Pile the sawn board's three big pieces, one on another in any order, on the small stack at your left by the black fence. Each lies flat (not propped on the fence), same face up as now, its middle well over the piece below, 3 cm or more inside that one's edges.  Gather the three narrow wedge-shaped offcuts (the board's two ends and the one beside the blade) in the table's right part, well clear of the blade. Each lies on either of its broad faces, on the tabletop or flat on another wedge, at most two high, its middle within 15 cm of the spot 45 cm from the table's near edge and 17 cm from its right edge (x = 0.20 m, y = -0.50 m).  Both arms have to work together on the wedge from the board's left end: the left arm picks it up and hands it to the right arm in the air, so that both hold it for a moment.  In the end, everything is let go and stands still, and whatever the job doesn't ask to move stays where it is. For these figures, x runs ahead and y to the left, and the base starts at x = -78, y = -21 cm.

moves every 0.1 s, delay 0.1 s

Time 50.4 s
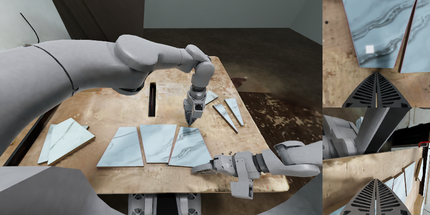C549 R533653292428569510431427506000e614571214 L539655352497600492400497507000e488528312 E500548

R500503507e509494509 L500505494
R501501509e511493512 L501502494
R503500510 L501499494
R502499511 L503499493
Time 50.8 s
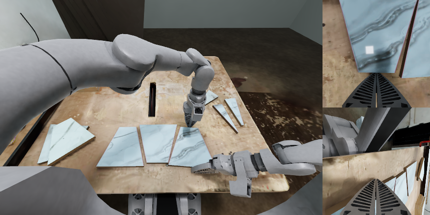C549 R533654294428569510431428506000e616570216 L539656349496600491400497507000e486528313 E500548

R502498512 L504499492
R503498513 L505500491
R503498513e506496509 L505500490
R503494513e507494507 L505496490
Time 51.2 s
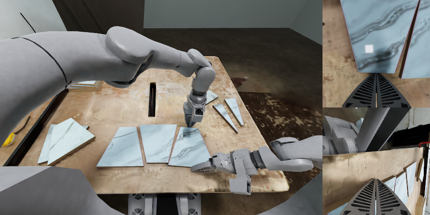C549 R533654294428569508432427506000e617570219 L539656349496600493400496506000e484525315 E500548

R503490513 L505492491
R503478513 L505479491
R502469512 L505468490
R502467510 L505465489
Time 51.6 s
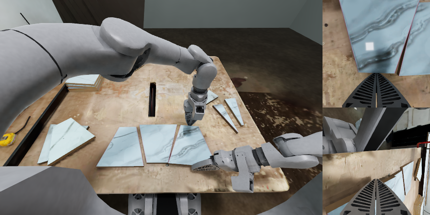C549 R533648295427568508432427506000e619567220 L539651350496600494400496506000e482521316 E500548

R503468509 L505466488497501499500
R504482509 L505480488497501499500
R504495509e504494503 L505493488497501499500
R503499510e503496503 L505499488497501499500
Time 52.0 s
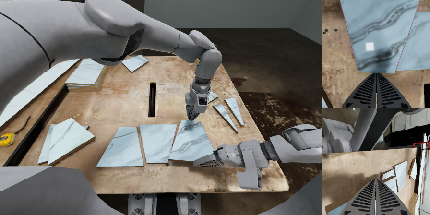C549 R533638295427568508432427505000e622562219 L539641350496600494400496506000e479514318 E500548

R502499511 L505499489498501499500
R502498511 L505499489498501499500
R502498511 L505499489497501498500
R502498512 L505500489497501498500
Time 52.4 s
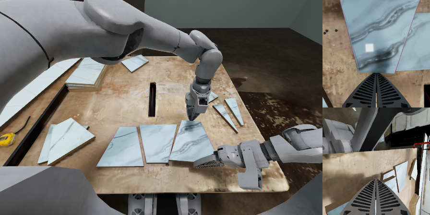C549 R533638295428569507431427505000e622561219 L539641349496600494400496506000e478513318 E500548

R502498511 L505500489497502499500
R502498511 L505499489498502499500
R502498511 L504500489498501499500
R503498511 L504500489497501499500
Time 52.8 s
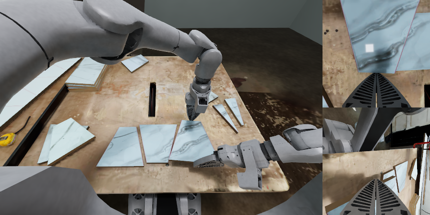C549 R533638295428569507431427505000e622561219 L539640349496600494400497506000e478513318 E500548

R503498511 L504500489497502499500
R502498511 L504500489497502499500
R502499511 L504500488497501499500
R502499511 L505500488497501499500
